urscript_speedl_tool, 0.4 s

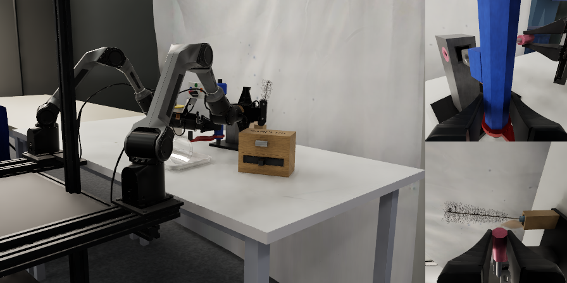R 144 201 1486, 51 6 86, -5 100 -4, 17. L 16 262 1546, 98 16 9, 9 0 -100, 32. Camera 349, 0 20 98, 100 0 0

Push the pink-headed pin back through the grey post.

speedl(in_tool([0.005, 0.018, 0.026, 0.00, 0.00, 0.00]), a=5) # right
rq_move(255) # right
speedl(in_tool([0.000, 0.000, 0.000, 0.00, 0.00, 0.00]), a=5) # left
rq_move(255) # left
